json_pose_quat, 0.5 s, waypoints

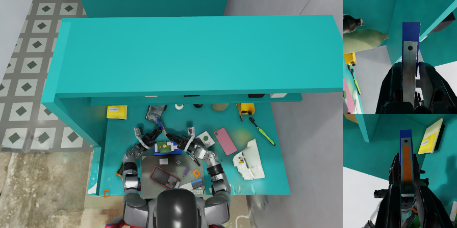R 334 18 169, 51 86 -7, 33 -26 -91, 14. L 367 54 170, 60 -70 37, -31 23 92, 18. Camera 9 27 1188, 39 -2 -92, -3 -100 1
{"right": {"position": [0.334, 0.018, 0.169], "rotation": [0.605, -0.729, 0.039, -0.318], "gripper": 0.014}, "left": {"position": [0.367, 0.054, 0.170], "rotation": [0.764, 0.532, 0.171, 0.321], "gripper": 0.018}}

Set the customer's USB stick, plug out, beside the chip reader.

{"right": {"position": [0.334, 0.018, 0.168], "rotation": [0.605, -0.729, 0.040, -0.316], "gripper": 0.003}, "left": {"position": [0.368, 0.054, 0.173], "rotation": [0.766, 0.531, 0.169, 0.322], "gripper": 0.034}}
